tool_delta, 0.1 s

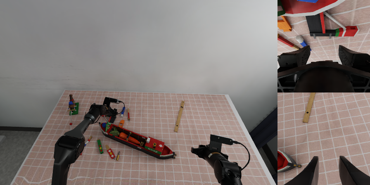R 302 676 301, 10 75 65, 98 5 -20, 26. L -200 831 636, 16 82 55, -96 -1 28, 67. Camera 890, 0 71 70, 100 0 0

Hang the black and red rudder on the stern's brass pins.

R493512493496504496501 L499497502501499499499
